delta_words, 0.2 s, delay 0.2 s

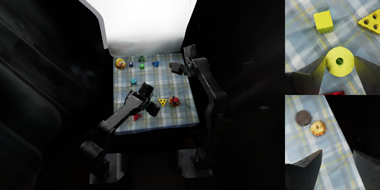R 255 765 446, 14 91 38, 94 0 -33, 47. L 12 818 281, 22 91 34, 83 0 -55, 40. Camera 875, -1 93 38, 100 1 0

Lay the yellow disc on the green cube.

R right 2 tipaway 0 open 1 L down 1 tipaway 0 open 16
